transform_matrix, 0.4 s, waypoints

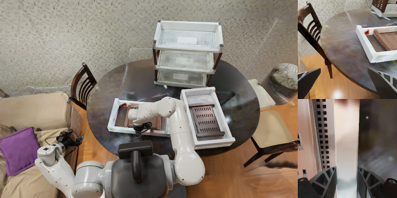R 396 8 40, 0 1 -100, -98 21 0, 22. L 347 401 199, 74 -33 -59, -39 -92 3, 80. Camera -152 -41 1256, 56 -4 -82, -10 -99 -2
right matrix: -0.209 -0.978 0.000 0.396 -0.978 0.209 0.009 0.008 -0.009 0.002 -1.000 0.040; gripper: 0.022
left matrix: 0.554 -0.388 0.737 0.347 -0.211 -0.921 -0.326 0.401 0.805 0.025 -0.592 0.199; gripper: 0.080

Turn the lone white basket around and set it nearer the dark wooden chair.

right matrix: -0.203 -0.979 -0.001 0.395 -0.979 0.203 0.004 0.007 -0.003 0.002 -1.000 0.036; gripper: 0.046
